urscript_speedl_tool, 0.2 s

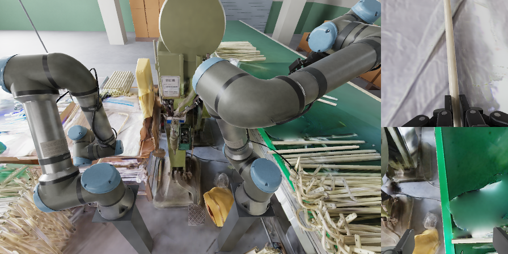R 515 323 728, 0 86 50, 100 -2 2, 88. L -515 810 714, 6 85 52, 99 0 -11, 12. Camera 830, 1 67 74, 100 -2 0

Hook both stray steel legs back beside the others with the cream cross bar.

speedl(in_tool([0.000, 0.000, 0.000, 0.00, 0.00, 0.00]), a=5) # right
rq_move(0) # right
speedl(in_tool([0.000, 0.000, 0.000, 0.01, 0.00, -0.02]), a=5) # left
rq_move(254) # left
